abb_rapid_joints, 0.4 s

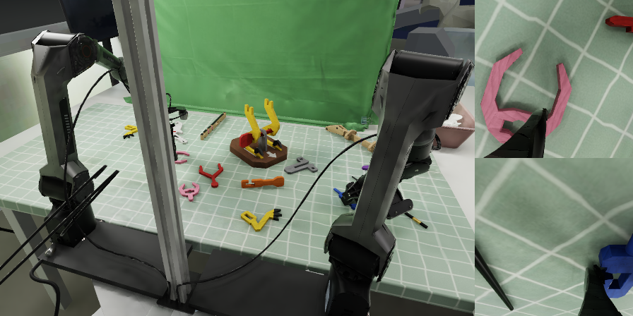R joints -25 96 -36 55 34 64, 287 -314 15, 36 35 -86, -71 71 -1, 34. L joints -2 101 -62 -25 59 67, 304 209 54, -5 -36 -93, -84 -49 24, 89. Camera -390 -207 531, 81 25 -54, 29 -96 0
T_ROB_R: MoveAbsJ [-25.0,96.5,-35.6,54.6,33.7,64.3], vmax, fine, tool0;
T_ROB_R: g_MoveTo 33.6;
T_ROB_L: MoveAbsJ [-1.8,101.3,-61.8,-24.7,58.7,67.4], vmax, fine, tool0;
T_ROB_L: g_MoveTo 88.8;

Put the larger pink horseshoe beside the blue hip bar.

T_ROB_R: g_MoveTo 32.8;
T_ROB_L: MoveAbsJ [6.4,103.5,-63.6,-32.8,57.6,94.7], vmax, fine, tool0;
T_ROB_L: g_MoveTo 89.9;
